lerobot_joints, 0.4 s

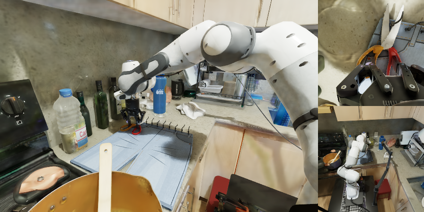R joints -31 44 19 -78 -17 121 -113, 705 -219 34, 2 -2 -100, -97 -24 -1, 44. Camera 201 372 432, 47 -81 -34, -86 -51 1
{"j1.pos": -30.9, "j2.pos": 44.5, "j3.pos": 18.9, "j4.pos": -78.5, "j5.pos": -17.1, "j6.pos": 121.5, "j7.pos": -112.9, "grip.pos": 50}

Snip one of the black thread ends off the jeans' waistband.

{"j1.pos": -31.1, "j2.pos": 46.8, "j3.pos": 19.5, "j4.pos": -75.5, "j5.pos": -16.7, "j6.pos": 119.6, "j7.pos": -114.6, "grip.pos": 78}
